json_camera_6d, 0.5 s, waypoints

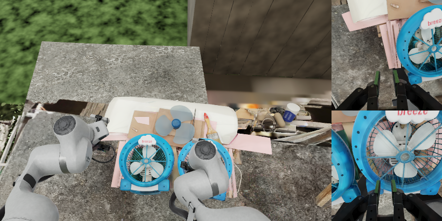R 131 282 986, 1 45 89, 98 19 -11, 22. L -294 172 963, 4 37 93, 97 20 -12, 26. Camera 1209, 0 -49 -87
{"right": {"position": [0.131, 0.282, 0.986], "rotation": [0.216, -0.871, 0.442, 0.976, 0.189, -0.106], "gripper": 0.022}, "left": {"position": [-0.294, 0.172, 0.963], "rotation": [0.229, -0.907, 0.355, 0.973, 0.196, -0.125], "gripper": 0.026}}

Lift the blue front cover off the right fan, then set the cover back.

{"right": {"position": [0.182, 0.292, 0.993], "rotation": [0.223, -0.848, 0.481, 0.975, 0.194, -0.111], "gripper": 0.022}, "left": {"position": [-0.294, 0.173, 0.963], "rotation": [0.228, -0.907, 0.354, 0.973, 0.196, -0.125], "gripper": 0.026}}
